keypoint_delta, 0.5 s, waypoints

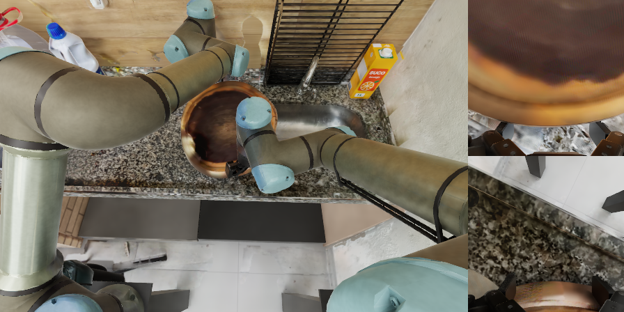R 41 721 316, 0 100 0, -92 0 -39, 87. L -98 719 675, 0 100 0, -89 0 -46, 87. Camera 745, -1 89 46, 100 1 0

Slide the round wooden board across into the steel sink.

R493497487501501493495500511 L519501508492500505508500490
